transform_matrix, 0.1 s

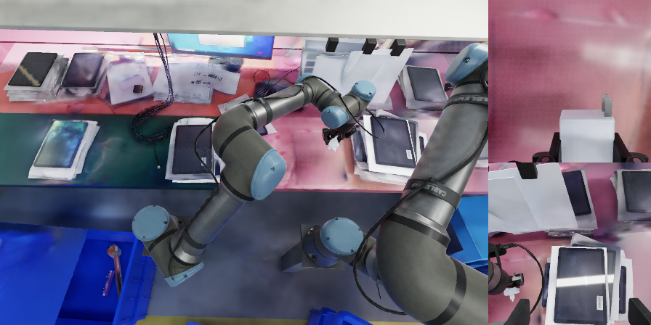R 358 -571 1284, 50 -1 -86, -2 -100 0, 88. L 430 -357 874, 0 0 -100, 20 -98 0, 45. Camera -178 13 1790, 46 1 -89, 6 -100 2
right matrix: 0.863 -0.023 0.505 0.358 -0.020 -1.000 -0.011 -0.571 0.505 -0.001 -0.863 1.284; gripper: 0.088
left matrix: 0.980 0.201 -0.003 0.430 0.201 -0.980 0.000 -0.357 -0.002 -0.001 -1.000 0.874; gripper: 0.045

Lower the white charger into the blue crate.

left matrix: 0.980 0.201 -0.002 0.429 0.201 -0.980 -0.001 -0.354 -0.002 0.000 -1.000 0.876; gripper: 0.005
